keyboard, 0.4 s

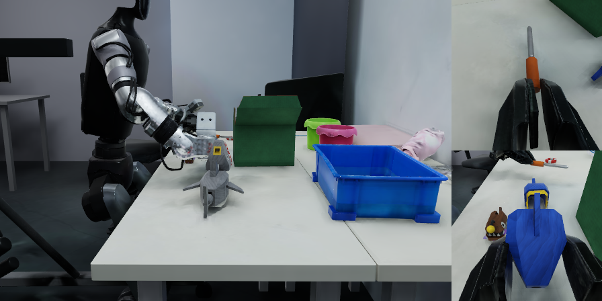R -53 214 1064, -5 20 98, 100 2 5, 41. L -55 220 1339, 85 39 -35, -37 -1 -93, 10. Camera 272, 0 20 98, 100 0 0

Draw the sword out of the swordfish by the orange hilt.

R> d1 r1 x12 L> d1 f17 w8 q4 x10
